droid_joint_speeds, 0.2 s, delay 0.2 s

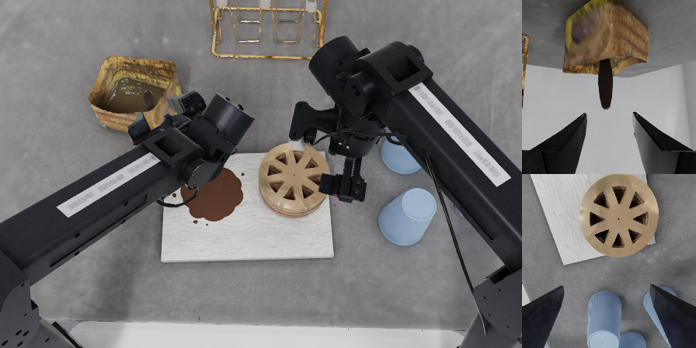R joints 32 105 103 -84 -3 -47, 296 -109 181, -1 7 -100, 98 -19 -2, 81. L joints -38 97 71 -35 -58 123, 389 182 180, 71 51 -48, -57 82 2, 43. Camera 3 2 856, 38 2 -93, 2 -100 -1

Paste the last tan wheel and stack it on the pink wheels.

done
